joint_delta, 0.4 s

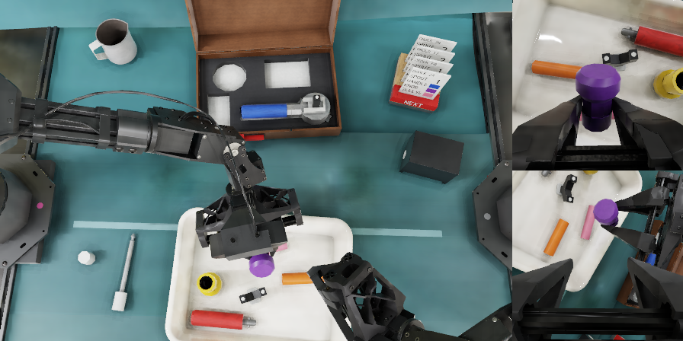R joints 37 -1 21 -41 61 14, -134 -88 191, 34 53 -78, 65 46 60, 56. L joints 6 23 8 -44 58 107, -74 -1 88, -57 -21 -80, -23 97 -9, 27. Camera -159 -11 792, 30 3 -95, 2 -100 -2

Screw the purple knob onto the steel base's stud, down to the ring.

R498500499494500504501 L479483494327432286473
